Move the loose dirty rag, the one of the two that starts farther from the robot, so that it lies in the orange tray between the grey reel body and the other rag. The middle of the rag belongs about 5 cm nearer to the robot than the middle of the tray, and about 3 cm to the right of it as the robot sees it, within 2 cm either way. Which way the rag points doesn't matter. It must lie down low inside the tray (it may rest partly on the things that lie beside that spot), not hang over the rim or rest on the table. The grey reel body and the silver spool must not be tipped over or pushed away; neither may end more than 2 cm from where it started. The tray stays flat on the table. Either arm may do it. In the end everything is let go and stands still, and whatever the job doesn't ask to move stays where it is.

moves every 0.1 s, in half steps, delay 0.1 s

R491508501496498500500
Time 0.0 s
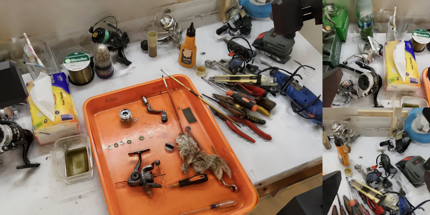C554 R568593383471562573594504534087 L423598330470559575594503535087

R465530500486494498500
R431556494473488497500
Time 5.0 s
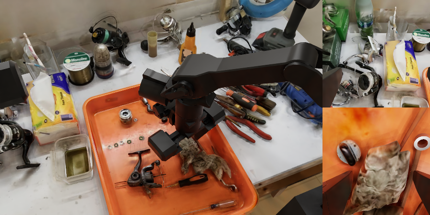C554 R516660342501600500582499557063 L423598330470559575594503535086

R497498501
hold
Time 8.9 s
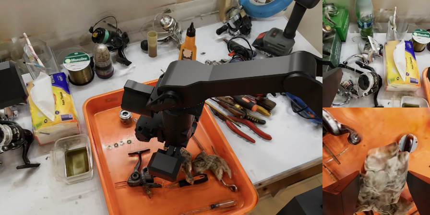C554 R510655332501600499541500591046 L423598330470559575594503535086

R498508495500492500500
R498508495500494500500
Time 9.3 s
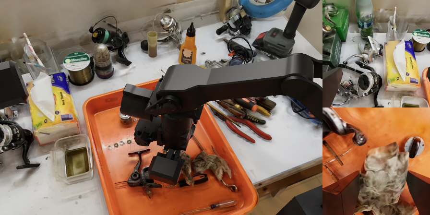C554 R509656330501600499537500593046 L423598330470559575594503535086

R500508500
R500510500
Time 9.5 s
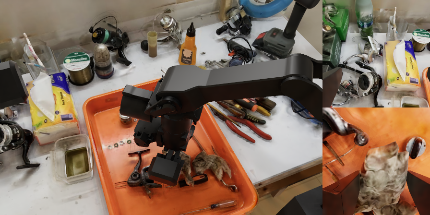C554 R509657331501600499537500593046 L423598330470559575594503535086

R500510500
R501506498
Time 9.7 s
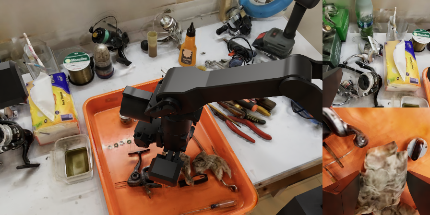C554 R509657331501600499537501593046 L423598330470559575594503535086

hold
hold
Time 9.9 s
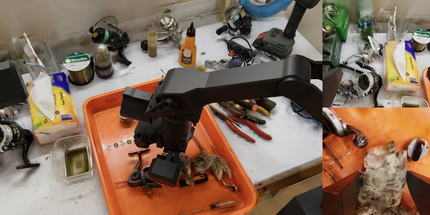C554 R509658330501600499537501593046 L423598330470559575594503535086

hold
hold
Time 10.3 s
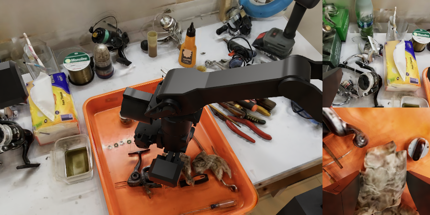C554 R509658330501600499537500593053 L423598330470559575594503535086

R499500502502500501508
hold
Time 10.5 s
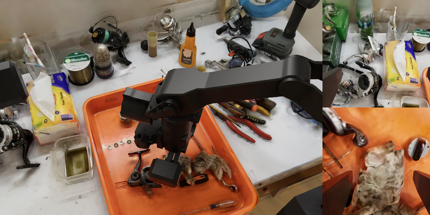C554 R509658330501600499537501593062 L423598330470559575594503535086

hold
hold
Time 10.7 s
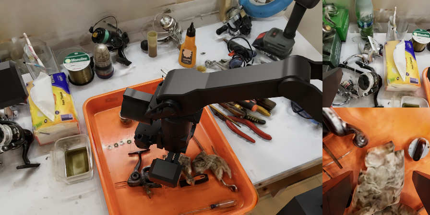C554 R509658330501600499537500593062 L423598330470559575594503535086

hold
R500484500
R498468499
R499436506
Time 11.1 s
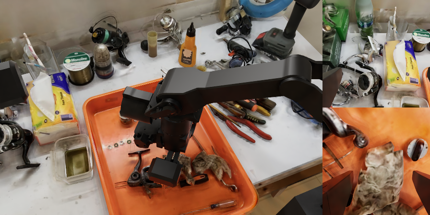C554 R509655331501600499537500593062 L423598330470559575594503535086

R506414511
R514406528
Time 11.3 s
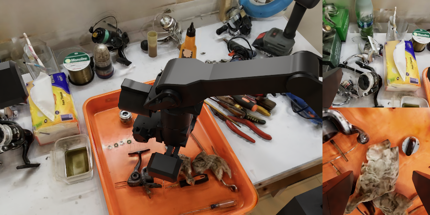C554 R509647331501600499537500593062 L423598330470559575594503535086

R523414542
R523428547
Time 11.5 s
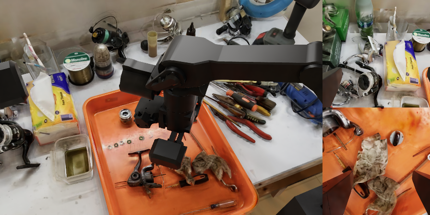C554 R511638335501600499537500593062 L423598330470559575594503535086

R520440541
R510468522
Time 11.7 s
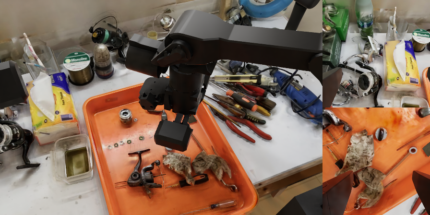C554 R513632340501600499537501593062 L423598330470559575594503535086

R504492506
hold
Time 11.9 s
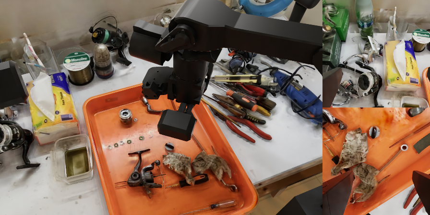C554 R514630341501600499537501593062 L423598330470559575594503535086

hold
hold
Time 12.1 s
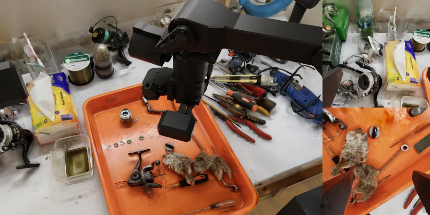C554 R514631341501600499537501593062 L423598330470559575594503535086

hold
hold
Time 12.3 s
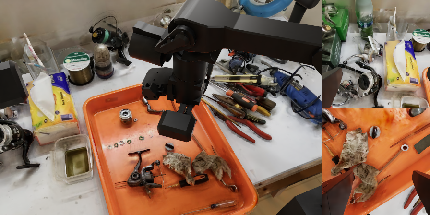C554 R514631341501600499537501593062 L423598330470559575594503535086

hold
hold
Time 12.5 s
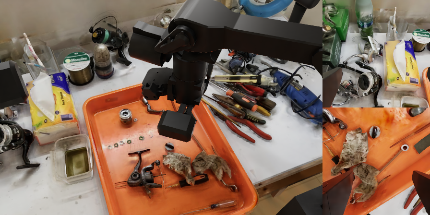C554 R514631341501600499537501593062 L423598330470559575594503535086

hold
hold
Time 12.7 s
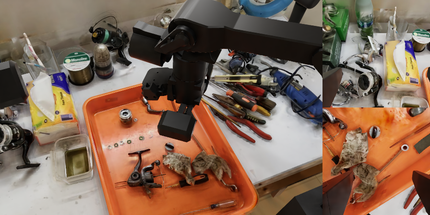C554 R514631341501600499537501593062 L423598330470559575594503535086

hold
hold
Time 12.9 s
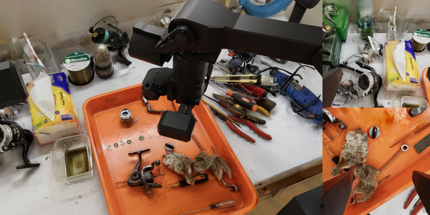C554 R514631341501600499537501593062 L423598330470559575594503535086

hold
hold
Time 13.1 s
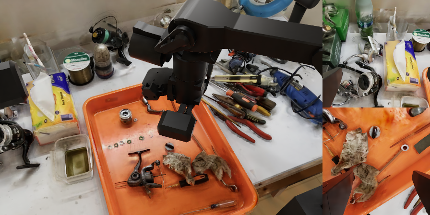C554 R514631341501600499537501593062 L423598330470559575594503535086

done
